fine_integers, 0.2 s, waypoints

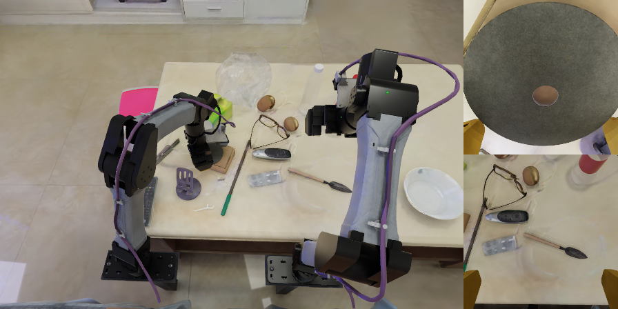R 277 -273 302, 48 1 -87, 0 -100 -1, 93. L 352 88 44, -1 0 -100, -93 -36 0, 92. Camera -134 -48 822, 53 3 -85, 3 -100 -2
27670,-27254,30181,-30272,25,-7824,9300,35179,8820,4350,-25944,17715,120,9218

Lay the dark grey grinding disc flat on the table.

27666,-27250,30187,-30271,23,-7826,9300,35030,8760,4217,-26090,17566,366,8754
